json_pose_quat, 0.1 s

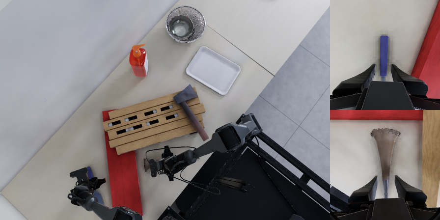R 189 89 42, 12 4 -99, 74 -67 6, 47. L 408 404 29, 15 -8 -99, -49 -87 0, 42. Camera 201 88 1340, 13 -15 -98, -76 -65 0
{"right": {"position": [0.189, 0.089, 0.042], "rotation": [0.005, 0.912, 0.404, 0.065], "gripper": 0.047}, "left": {"position": [0.408, 0.404, 0.029], "rotation": [0.020, 0.963, -0.255, 0.081], "gripper": 0.042}}

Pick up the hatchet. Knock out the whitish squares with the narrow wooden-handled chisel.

{"right": {"position": [0.190, 0.086, 0.086], "rotation": [0.005, 0.913, 0.403, 0.063], "gripper": 0.048}, "left": {"position": [0.407, 0.403, 0.075], "rotation": [0.017, 0.964, -0.251, 0.081], "gripper": 0.043}}
